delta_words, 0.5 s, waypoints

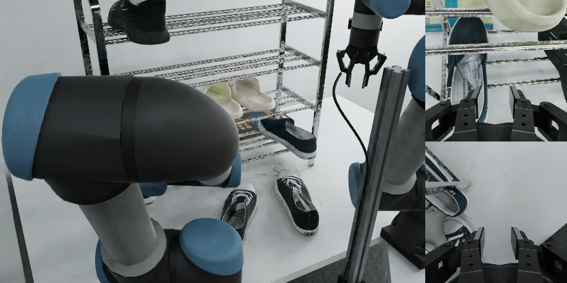R 411 447 1151, 2 100 1, 96 -1 -29, 32. L -148 589 961, -11 76 64, 95 -11 31, 32. Camera 787, 0 49 87, 100 0 0

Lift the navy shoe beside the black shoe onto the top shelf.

R right 0 tipaway 0 open 1 L left 13 down 18 near 17 tipnear 1 ccw 2 tipright 1 close 1
